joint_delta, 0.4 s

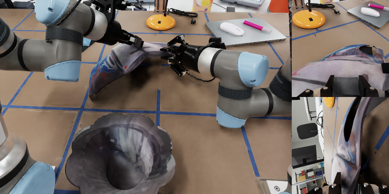R joints 99 -45 134 -245 -57 84, 507 -15 87, 67 65 -34, -33 -15 -93, 22. L joints -93 -112 -136 22 59 17, 528 83 113, 59 -53 -61, -58 -80 13, 39. Camera -68 11 481, 68 5 -73, 6 -100 -1

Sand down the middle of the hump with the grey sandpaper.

R500500500500500500478 L514494510484489503461
